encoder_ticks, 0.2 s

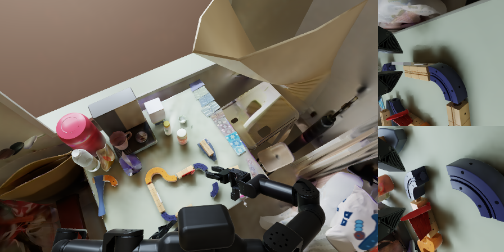R joints -55 -50 103 -94 90 -2 1, 409 -75 82, 39 66 -64, -50 74 45, 56. L joints -12 73 -97 -140 -162 -27 -40, 106 112 113, 49 -46 -74, 84 49 25, 28. Camera 64 28 1450, 42 1 -91, 0 -100 -1
1421,1474,3215,982,3071,2030,2064,56,1910,2873,944,450,206,1736,1591,28

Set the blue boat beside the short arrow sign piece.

1381,1528,3189,1026,3160,1967,2160,57,1910,2873,944,450,206,1736,1591,29
